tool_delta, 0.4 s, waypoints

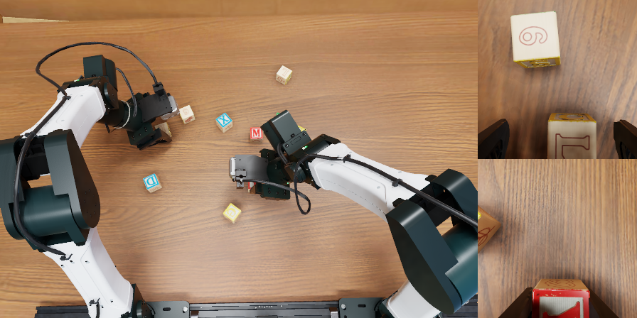R 22 763 211, -49 87 0, -1 -1 100, 29. L -197 759 352, 47 86 19, 34 2 -94, 70. Camera 788, -2 94 33, 100 2 0

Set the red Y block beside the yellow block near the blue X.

R499502501501502499490 L497506505498500499499
